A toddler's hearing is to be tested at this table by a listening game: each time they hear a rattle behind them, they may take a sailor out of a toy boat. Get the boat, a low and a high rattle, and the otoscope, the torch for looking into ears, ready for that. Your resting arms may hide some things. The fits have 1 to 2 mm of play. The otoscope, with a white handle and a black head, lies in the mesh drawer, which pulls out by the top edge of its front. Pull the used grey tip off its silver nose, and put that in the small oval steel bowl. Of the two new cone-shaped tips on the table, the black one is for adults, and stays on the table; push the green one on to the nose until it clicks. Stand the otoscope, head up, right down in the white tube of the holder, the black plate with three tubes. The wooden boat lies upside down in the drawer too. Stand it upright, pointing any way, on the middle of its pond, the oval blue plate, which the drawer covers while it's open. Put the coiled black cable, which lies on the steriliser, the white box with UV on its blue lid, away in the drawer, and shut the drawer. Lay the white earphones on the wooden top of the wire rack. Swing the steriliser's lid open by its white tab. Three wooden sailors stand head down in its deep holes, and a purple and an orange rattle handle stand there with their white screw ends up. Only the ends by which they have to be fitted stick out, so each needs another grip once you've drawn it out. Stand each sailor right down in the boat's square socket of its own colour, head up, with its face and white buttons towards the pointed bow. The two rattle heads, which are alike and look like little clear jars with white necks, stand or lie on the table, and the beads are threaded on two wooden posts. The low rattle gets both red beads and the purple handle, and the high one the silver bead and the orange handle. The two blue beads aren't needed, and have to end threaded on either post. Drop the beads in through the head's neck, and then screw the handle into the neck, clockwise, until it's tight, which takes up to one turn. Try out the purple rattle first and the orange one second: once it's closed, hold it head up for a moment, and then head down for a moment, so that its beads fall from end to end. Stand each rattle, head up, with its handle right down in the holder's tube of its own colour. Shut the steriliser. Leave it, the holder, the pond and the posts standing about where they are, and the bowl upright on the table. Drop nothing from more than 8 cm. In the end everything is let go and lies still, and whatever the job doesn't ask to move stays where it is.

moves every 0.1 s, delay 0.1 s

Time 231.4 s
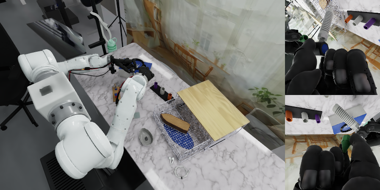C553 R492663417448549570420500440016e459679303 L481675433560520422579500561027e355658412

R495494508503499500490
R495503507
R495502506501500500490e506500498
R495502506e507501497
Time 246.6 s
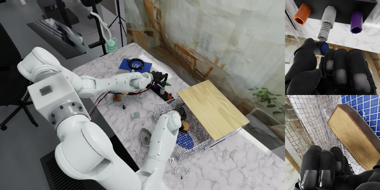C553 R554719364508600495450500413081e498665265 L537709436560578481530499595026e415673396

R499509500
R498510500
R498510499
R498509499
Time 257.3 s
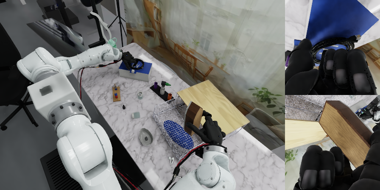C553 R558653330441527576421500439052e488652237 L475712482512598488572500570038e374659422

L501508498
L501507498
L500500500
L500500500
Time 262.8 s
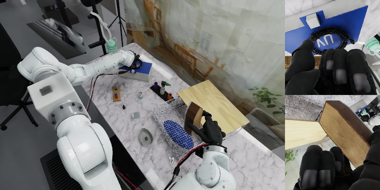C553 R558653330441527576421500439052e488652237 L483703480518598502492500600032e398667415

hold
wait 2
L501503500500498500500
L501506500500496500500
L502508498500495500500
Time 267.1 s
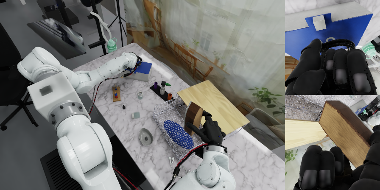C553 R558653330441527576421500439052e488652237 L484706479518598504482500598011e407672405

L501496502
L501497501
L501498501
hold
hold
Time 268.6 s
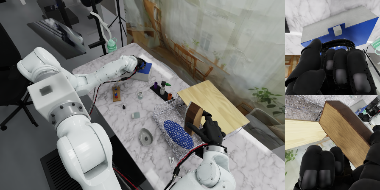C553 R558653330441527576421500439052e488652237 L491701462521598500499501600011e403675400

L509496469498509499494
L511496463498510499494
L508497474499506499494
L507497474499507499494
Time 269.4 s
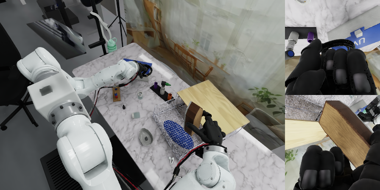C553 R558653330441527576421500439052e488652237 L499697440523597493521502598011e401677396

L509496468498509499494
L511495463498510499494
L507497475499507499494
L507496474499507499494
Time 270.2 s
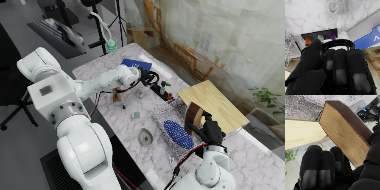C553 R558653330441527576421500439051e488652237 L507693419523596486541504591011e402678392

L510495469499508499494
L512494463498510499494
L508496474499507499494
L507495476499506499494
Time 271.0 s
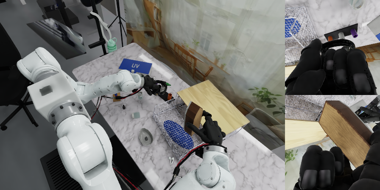C553 R558653330441527576421500439051e488652237 L514689397522595478560504580011e406678388

L510495469499509500494
L513494464499510500494
L508496476499507500494
L508497476499507502494
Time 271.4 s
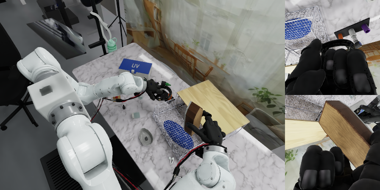C553 R558653330441527576421500439051e488652237 L519687384519595474570505571011e411677386

L512498470500509504494e518496489
L514496464500510504494e522494487
L509497475499506502494
L510498476500507503494
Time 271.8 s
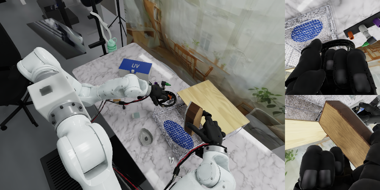C553 R558653330441527576421500439051e488652237 L524685373512595472577509563011e418675383

L512499470500509506494
L515497465500511507494
L511498477500507504494
L510507480500506504494
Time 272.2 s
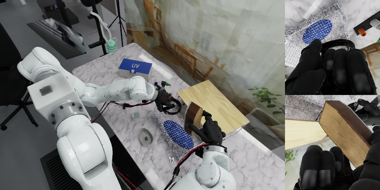C553 R558653330441527576421500439051e488652237 L529685363502596471583515554011e426671380

L512518476500507505494
L513519473501508505494
L509526485501505504494e509493504
L507533496e501498509
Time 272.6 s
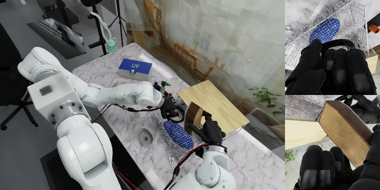C553 R558653330441527576421500439051e488652237 L534693353493595471587520545011e430669378

L505538506
L502527503
L505526504
L512530506
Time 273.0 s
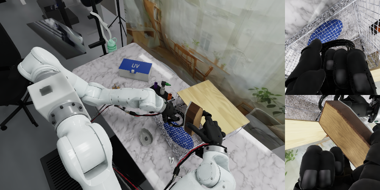C553 R558653330441527576421500439051e488652237 L537704355493596472587519546011e431668379

L513531507
L510521504e508494505
L508517503e508494506
L509516506
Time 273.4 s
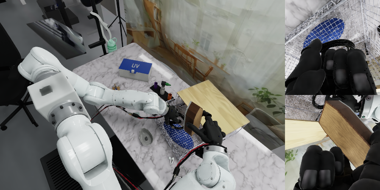C553 R558653330441527576421500439051e488652237 L541714357493596472587520545011e433667379

L507516506
L506512502
L504509501
L502508500
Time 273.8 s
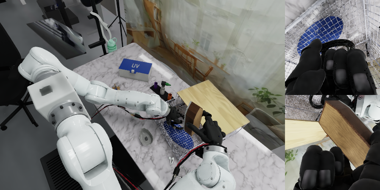C553 R558653330441527576421500439051e488652237 L544720359492596473587520546011e436665380

L501507499e503497505
L500507499e502497506
L500507504
L500509503
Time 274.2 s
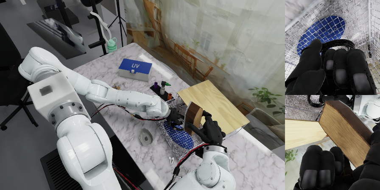C553 R558653330441527576421500439051e488652237 L544722359492596472587520545011e437664380

L500507502
L499503499
L500500498
hold
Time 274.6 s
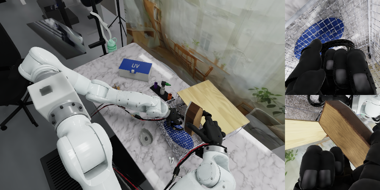C553 R558653330441527576421500439051e488652237 L544724359492596472587520546011e437664380

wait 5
L500500500500500500530
L500500500500500500530
L500500500500500500516
hold
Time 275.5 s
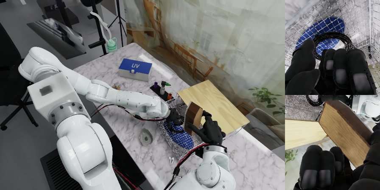C553 R558653330441527576421500439051e488652237 L544724359492596472587520546032e437664380

hold
hold
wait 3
L497486499
L495472498
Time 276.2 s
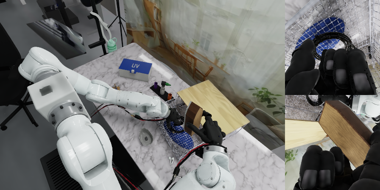C553 R558653330441527576421500439051e488652237 L544722359492596472587521546032e436664381

L494465499499500498500
L492465501498500498500
L491465503498499499500
L495479503
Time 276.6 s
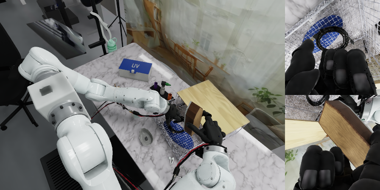C553 R558653330441527576421500439051e488652237 L541709358493595471587520545032e434666384

L492484511494498495500
L484483521489497492500e469515524
L485487521492497493500e473513521
L485490523492497492500
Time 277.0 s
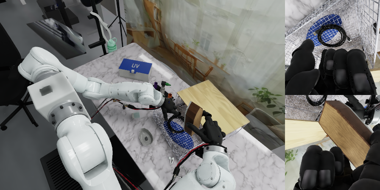C553 R558653330441527576421500439051e488652237 L536700363502592461587517546032e425670390

L482488523487497490500
R496503512502503499490 L478490531486495490500
R492507525505506498490 L478490531486495490500
R486510532506506498490 L481491527487496491500
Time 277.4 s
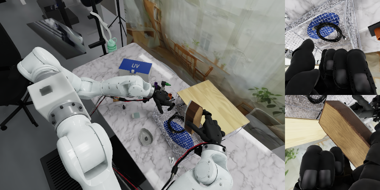C553 R557654335446525580418503443051e486655239 L529694372519581444588512546032e411675394

R485510534506507498490 L483493525489496492500
R485509533507506498490 L485494521491497493500
R484509533507505498490 L485495520491497494500
R484509533506506499490 L485494521491497493500
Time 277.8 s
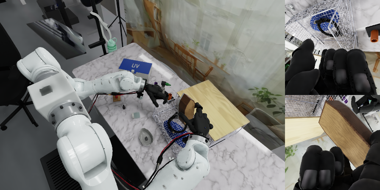C553 R552659347455520587413511453051e479664244 L523690380530568433587509548032e398678395

R484507533506505499490 L486494521491496493500
R482506533507503500490 L485494521491496494500
R481506533507502501490 L485493520491497493500
R481506532506502501490 L485494521491497493500
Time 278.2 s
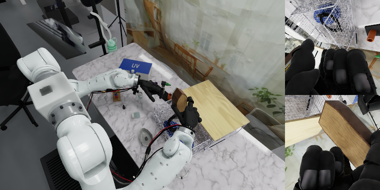C553 R547662359461513591410515459051e473670250 L519686386539556427586506550032e390678393

R479505531506500502490 L485495521491497494500
R477504531506498503490 L485494521491497494500
R478504530505498504490 L486494520491497493500
R478504528505497505490 L486494520491497493500
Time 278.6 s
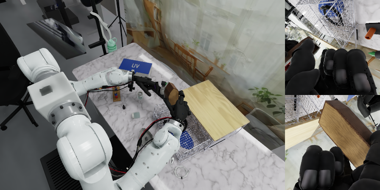C553 R537664372461503592409514461051e468674258 L513682394548539421585503553032e383679391

R476504528505495506490 L485495521490497494500
R475504527505494506490 L486495521491496494500
R474502526505493506490 L486496520491496494500
R474502526504493507490 L485495519491497493500
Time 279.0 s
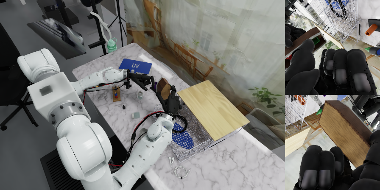C553 R528666381455495589411510456051e466677263 L508678400554524419583502555032e379679390

R474502525504493507490 L486495520491497493500
R474502525504493506490 L487495520491497494500
R477502522504493506490 L488495517492497495500
R480501519504494505490 L490496514493498495500
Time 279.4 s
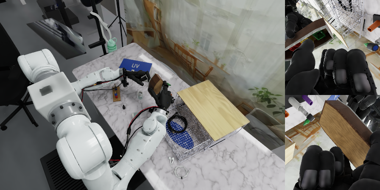C553 R518667390448485584415504448051e465678269 L502675407558507419581500558032e376678388

R485501515503495504490 L492497511495498496500
R490500510502497503490e504500504 L495500508497498498500
R492500508501498502490 L495499506497499498500
R492501508501497502490 L495498506497499498500
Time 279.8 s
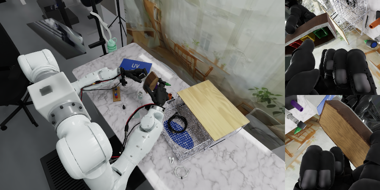C553 R512667396444479580418502443051e465679272 L499673411560497420580500560032e374678387

R492501508501497502490 L496499506498499499500
R493500507 L497500504498500499500
R494499506501498501490 L497500504498500498500
R494500506 L497500504498499499500
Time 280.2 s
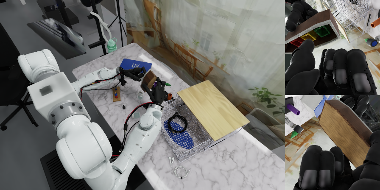C553 R509668398442477578420500441051e465680273 L498673413560493420580500560032e374678386

R494500506501498502490 L497499504498499499500
R495500505 L497499503
R498500503 L498500502
R499499501
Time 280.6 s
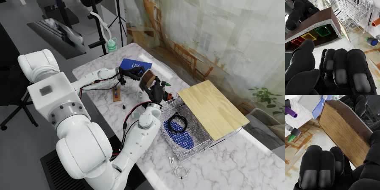C553 R507668400441475577421499439051e465680275 L497672414561491421579500561032e374678386

hold
hold
L499501501500500500540
L499500500500500500540
L500500500500500500527
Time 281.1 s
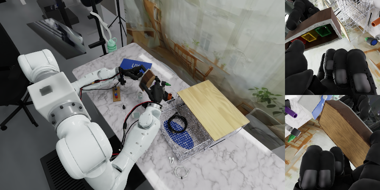C553 R507668400441475577421499439051e465680275 L497672414561491421579500561070e374678386

L500500500500500500512
L500500500500500500505
hold
hold
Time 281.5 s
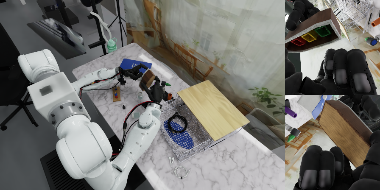C553 R507668400441475577421499439051e465680275 L497672414561491421579500561082e374679385

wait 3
L502507494500499498500
L504513488500498497500
L504512489
L504507490499500498500
L506505491
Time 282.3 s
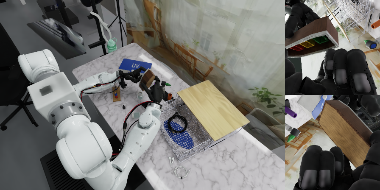C553 R507668400441475577421499439051e465680275 L498676411562490422578497562082e375679383

L507505491
L504501495
L504500495
L504501495
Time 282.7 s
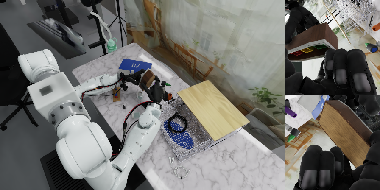C553 R507668400441475577421499439051e465680275 L500678408562489422578497562082e377680381

L505501494
L505501494
L505501494
L504500495
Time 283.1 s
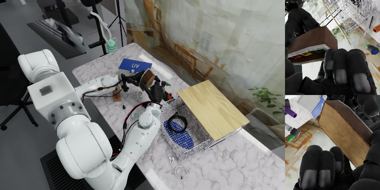C553 R507668400441475577421499439051e465680275 L502679406562489422578497563082e378680380

L502499496
L501499498
L501499498
L501499498
L501499498
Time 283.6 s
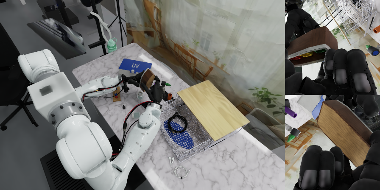C553 R507668400441475577421499439051e465680275 L502679406562489422578497562082e378680380

hold
L501499500500500500460
L501499500500500500460
L500500500500500500460
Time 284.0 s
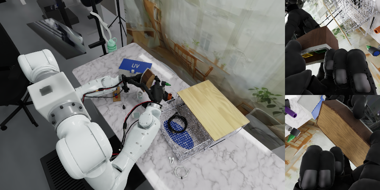C553 R507668400441475577421499439051e465680275 L502679406562489422578497562057e378680380

L500500500500500500460
L500500500500500500460
L500500500500500500460
hold
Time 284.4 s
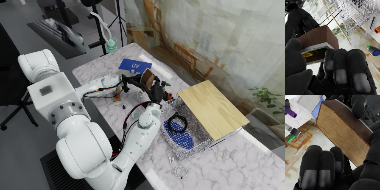C553 R507668400441475577421499439051e465680275 L502679405562488422578497562057e378680380

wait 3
R500500500500500500536
R500500500500500500536
R500500500500500500527
R500501500500500500505
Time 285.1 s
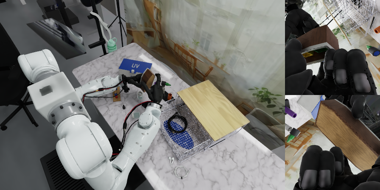C553 R507668400441475577421499439081e465680275 L503679405562489422578497562057e378680380

hold
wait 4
R508505490
R516509480
R520514475496502497500 L499500501504500503490
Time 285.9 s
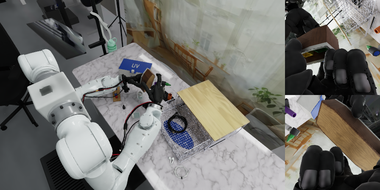C553 R509668398441475576421500439081e465679273 L503679405562489422578497562057e378680380

R518515475493503495500 L498500503507500506490
R512513480489504491500 L496499505511500508490
R509512485486506488500 L496499506514499510490
R506508487486506488500 L495497507515500511490
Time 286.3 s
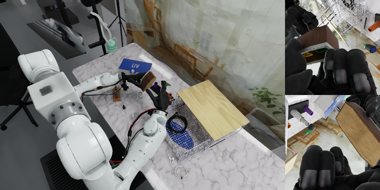C553 R516675389444494582417502444081e467677265 L502679407562507422578498562057e375679383

R505508486486506488500 L495497506515500511490
R505508486486505488500 L495497507515500511490
R505509487486505488500 L496496506515500511490
R505509487486506488500 L496496507515500511490
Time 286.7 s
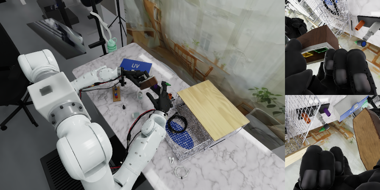C553 R519678384453521586413507451081e468675259 L500679409559534426578499562057e372677388

R503510488486505488500 L497495506515500510490
R502511488486505488500 L497496506515500510490
R502511489486505488500 L497496506515501511490
R500512489486505489500 L497496506515501511490
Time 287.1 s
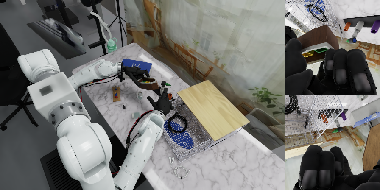C553 R522683379467546582411514456081e470673255 L498679412550558436579500562057e371675395

R500513489486505489500 L497495506515500510490
R500514490486505488500 L497495505515500510490
R500515490486505488500 L497495505515501511490
R499515491486505489500 L498495505515501511490
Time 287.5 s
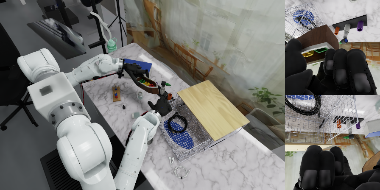C553 R524689374485567572411522461081e471672253 L496679414538577450579501561057e374673403

R499515491486505489500 L498495506515500510490
R498516492486505488500 L499496504512500508490
R498517492486505488500 L499496504510500506490
R497519492486505489500 L500497502505500503490e504494511
